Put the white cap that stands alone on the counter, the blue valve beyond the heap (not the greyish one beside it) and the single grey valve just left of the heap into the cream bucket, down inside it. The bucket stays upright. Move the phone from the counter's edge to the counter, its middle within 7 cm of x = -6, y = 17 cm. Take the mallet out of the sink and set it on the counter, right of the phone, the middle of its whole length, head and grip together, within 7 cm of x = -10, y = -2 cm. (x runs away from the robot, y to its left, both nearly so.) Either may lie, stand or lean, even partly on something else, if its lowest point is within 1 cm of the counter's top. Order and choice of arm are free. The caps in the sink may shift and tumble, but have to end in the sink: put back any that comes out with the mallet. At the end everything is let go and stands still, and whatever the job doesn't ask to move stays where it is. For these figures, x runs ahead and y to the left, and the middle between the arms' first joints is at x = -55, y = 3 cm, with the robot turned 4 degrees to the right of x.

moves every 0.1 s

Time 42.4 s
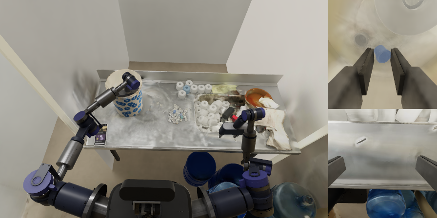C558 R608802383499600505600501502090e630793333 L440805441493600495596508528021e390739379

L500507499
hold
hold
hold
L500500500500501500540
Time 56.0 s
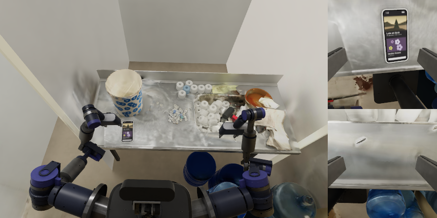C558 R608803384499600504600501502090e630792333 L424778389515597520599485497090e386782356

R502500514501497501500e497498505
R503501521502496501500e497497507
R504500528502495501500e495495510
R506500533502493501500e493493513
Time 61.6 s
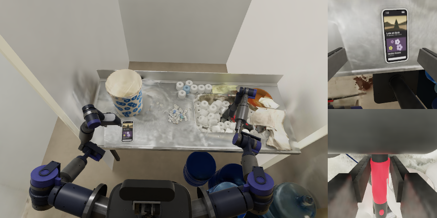C558 R643840446516599496565493576023e613768363 L424778389515597520599485497090e386782356

R498501501501500500478
R499501500501500500478
R500501500500500500478
hold
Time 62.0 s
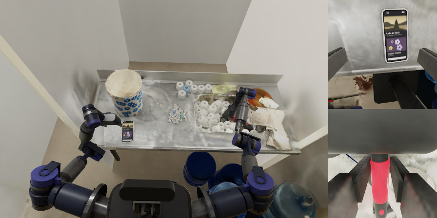C558 R643840446517599496564492576023e613768363 L424778389515597520599485497090e386782356

hold
hold
hold
R496488505502501502490e499498502
R485455515505501507490e499490506
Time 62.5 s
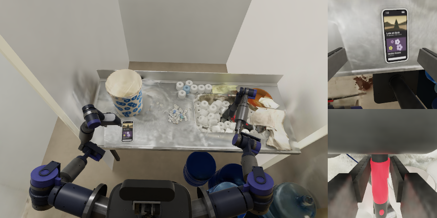C558 R641837446514599497565493576023e613767364 L424778389515597520599485497090e386782356

R473418519509500513490e500483511
R466388521513498517490e499477514
R466384511513496517490e499474514
R472400501512495514490e499478512
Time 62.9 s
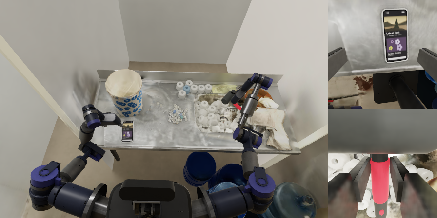C558 R628794452492599514564494577023e613759369 L424778389515597520599485497090e386782356

R483435497508495508490e500486507
R493474499504498503490e500494503
R499495500
hold
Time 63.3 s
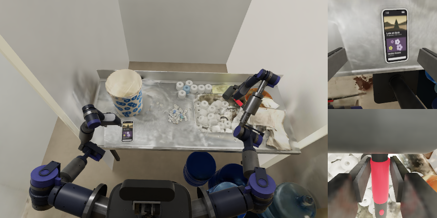C558 R625783452487597519562493578023e613756370 L424778389515597520599485497090e386782356

hold
hold
hold
hold
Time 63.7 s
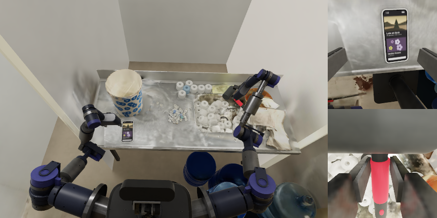C558 R625783452486597519562493578023e613756370 L424778389515597520599485497090e386782356

hold
R488502500499499499490e494500501
R457508497497495498490e477504501
R416515491494490496490e455509499
R381519480492486494490e436512496
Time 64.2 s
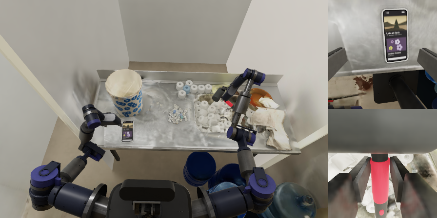C558 R601787449489599512554496584023e599759369 L424778389515597520599485497090e386782356

R358519466492483492490e423514489
R347516450493482491490e416513480
R347510434496481490490e414511471
R358504422498480490490e418508464
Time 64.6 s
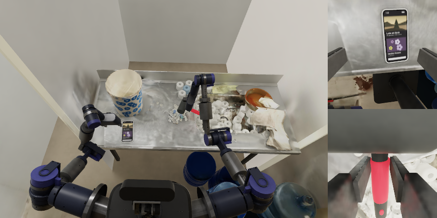C558 R539792427501600502531498595023e566764361 L424778389515597520599485497090e386782356

R376499418500482491490e427504460
R400495423502485493490e440502462
R428494436502488495490e456500468
R459496460501493497490e474499480
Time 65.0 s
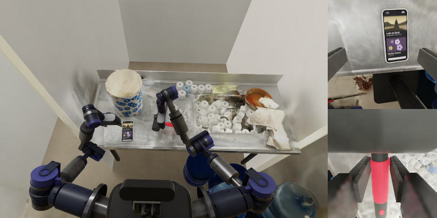C558 R501791399510599505511494599023e544765348 L424778389515597520599485497090e386782356

R484498484e490500492
R497500497
hold
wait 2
R492511500501498499490e497502496
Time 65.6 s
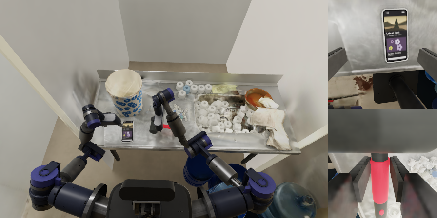C558 R499791397510599506509493599023e541765345 L424778389515597520599485497090e386782356

R473536497501494496490e489504487
R461555491500491495490e484505480
R468547489500493496490e486505482
R486521494500497498490e493502491
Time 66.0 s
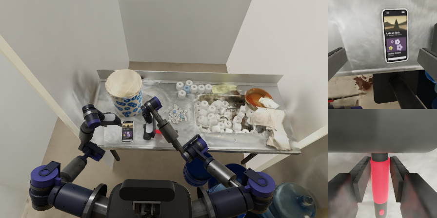C558 R487809394515599507500493600023e537767340 L424778389515597520599485497090e386782356

R497504499
hold
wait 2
R500500500500500500524
R500500500500500500524
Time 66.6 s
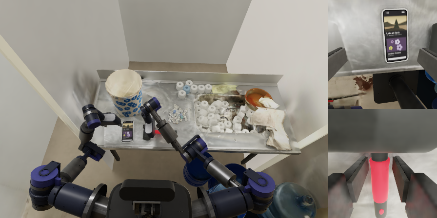C558 R486809395516599507499493600038e536766339 L424778389515597520599485497090e386782356

R500500500500500500516
hold
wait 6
R504482501501500500500e500496503
R514444502503500501500e499486511
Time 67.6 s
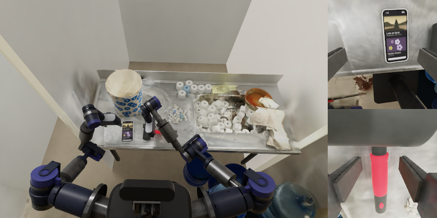C558 R488802395515598508499492600046e536765341 L424778389515597520599485497090e386782356

R522418500504501502500e499478517
R519432497503501502500e499480515
R508470498e500490507
R501493501
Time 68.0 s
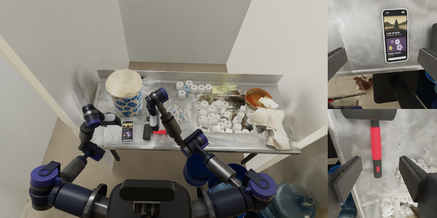C558 R493780394513598512500488599046e536759345 L424778389515597520599485497090e386782356

hold
hold
hold
hold
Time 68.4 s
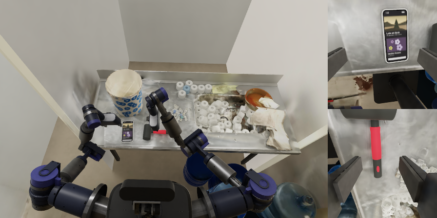C558 R493780394513598512501488599046e536759345 L424778389515597520599485497090e386782356

hold
hold
hold
hold
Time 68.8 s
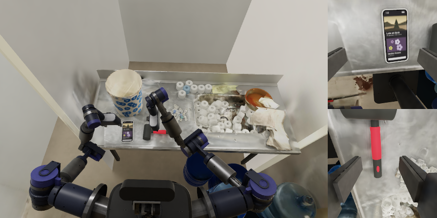C558 R493780394513598512501488599046e536759345 L424778389515597520599485497090e386782356

hold
hold
hold
hold
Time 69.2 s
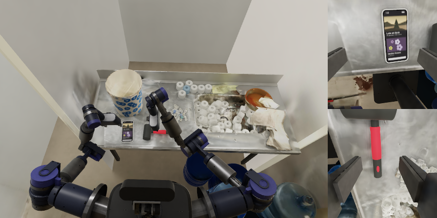C558 R493780394513598512501488599046e536759345 L424778389515597520599485497090e386782356

done
